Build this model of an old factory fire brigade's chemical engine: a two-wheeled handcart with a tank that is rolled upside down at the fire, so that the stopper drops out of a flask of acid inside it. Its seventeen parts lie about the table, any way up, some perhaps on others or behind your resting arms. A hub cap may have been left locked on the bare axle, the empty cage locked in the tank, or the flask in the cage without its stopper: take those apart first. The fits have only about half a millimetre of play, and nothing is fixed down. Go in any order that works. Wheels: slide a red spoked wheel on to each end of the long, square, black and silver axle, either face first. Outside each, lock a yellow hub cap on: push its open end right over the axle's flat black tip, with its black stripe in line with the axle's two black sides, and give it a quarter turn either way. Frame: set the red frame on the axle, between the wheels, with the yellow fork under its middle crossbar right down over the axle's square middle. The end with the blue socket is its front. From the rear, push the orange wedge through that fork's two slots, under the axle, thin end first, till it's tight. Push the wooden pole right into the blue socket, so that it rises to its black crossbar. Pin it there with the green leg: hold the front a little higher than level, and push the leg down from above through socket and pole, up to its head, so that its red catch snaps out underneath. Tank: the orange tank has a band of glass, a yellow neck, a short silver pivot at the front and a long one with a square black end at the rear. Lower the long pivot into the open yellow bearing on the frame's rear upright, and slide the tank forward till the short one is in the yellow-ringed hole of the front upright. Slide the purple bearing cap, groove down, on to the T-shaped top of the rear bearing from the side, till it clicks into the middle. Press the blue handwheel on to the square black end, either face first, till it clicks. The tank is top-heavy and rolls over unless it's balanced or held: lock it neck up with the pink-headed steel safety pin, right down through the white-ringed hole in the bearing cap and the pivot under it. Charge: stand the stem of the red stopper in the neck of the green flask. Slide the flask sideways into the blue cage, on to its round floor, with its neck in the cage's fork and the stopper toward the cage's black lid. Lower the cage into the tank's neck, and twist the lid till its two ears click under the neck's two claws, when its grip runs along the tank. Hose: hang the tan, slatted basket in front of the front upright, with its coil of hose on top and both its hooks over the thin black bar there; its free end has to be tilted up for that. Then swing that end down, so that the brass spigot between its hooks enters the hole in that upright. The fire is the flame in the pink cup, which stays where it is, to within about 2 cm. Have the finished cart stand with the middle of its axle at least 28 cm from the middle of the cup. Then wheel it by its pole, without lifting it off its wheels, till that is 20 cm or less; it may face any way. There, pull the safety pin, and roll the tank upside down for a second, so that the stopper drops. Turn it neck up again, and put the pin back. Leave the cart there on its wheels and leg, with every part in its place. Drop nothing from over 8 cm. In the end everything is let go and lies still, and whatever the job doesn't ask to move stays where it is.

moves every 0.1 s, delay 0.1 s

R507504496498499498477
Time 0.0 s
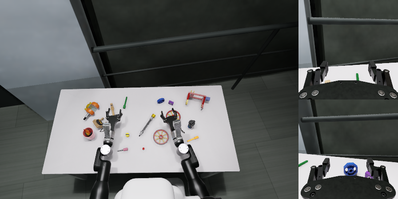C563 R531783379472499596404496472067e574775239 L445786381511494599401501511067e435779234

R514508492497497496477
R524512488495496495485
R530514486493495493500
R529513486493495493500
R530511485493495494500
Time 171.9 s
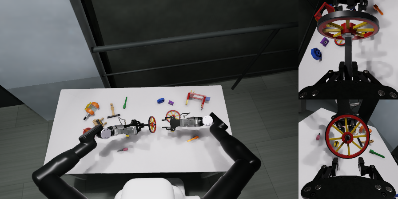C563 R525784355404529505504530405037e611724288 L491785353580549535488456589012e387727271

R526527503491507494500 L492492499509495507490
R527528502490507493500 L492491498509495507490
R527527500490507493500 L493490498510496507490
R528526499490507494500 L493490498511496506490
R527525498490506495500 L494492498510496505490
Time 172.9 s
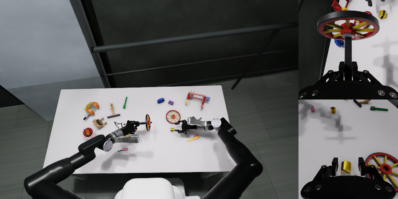C563 R546804356413547512489505401038e613727284 L484778354563548562485429569012e382724264

R507512498497502498500 L499498497504499502490
R504509498497502499500 L499499498503499501490
R500509498 L498499498503499501490
R498509499 L498499499503499502490
R497510498 L498499499503499502490
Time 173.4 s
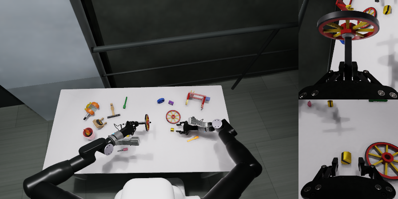C563 R548808357414549513486502401038e612728284 L482777353560546566486425565012e382725262

R497510499499500499500 L499499498504499501490
R497508499 L499500498503499501490
R498504499 L500501498
R499503498
R499503498
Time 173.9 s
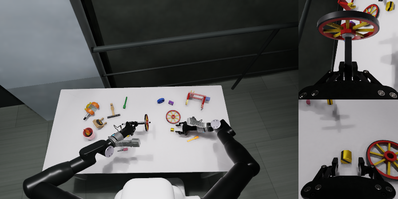C563 R547810357414550513486501401038e611729285 L482776353558544568486423562012e382725262

R499503498
R499503498
R499502499
hold
hold
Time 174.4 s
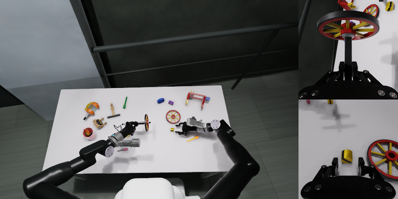C563 R547811356414550512486501401038e611730285 L482776353558544568486422562012e382725262

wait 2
R496502499499501500500
R492504499
R489505499
R490505500
R491504500
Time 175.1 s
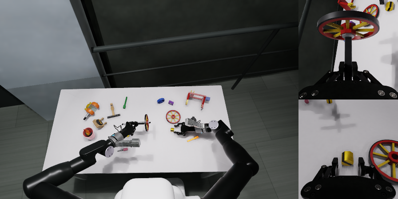C563 R544813356414550513485500401038e610730286 L482776353558544568486422562012e382725262

R494504501
R496502501
R496502501
R495503501
R494503500
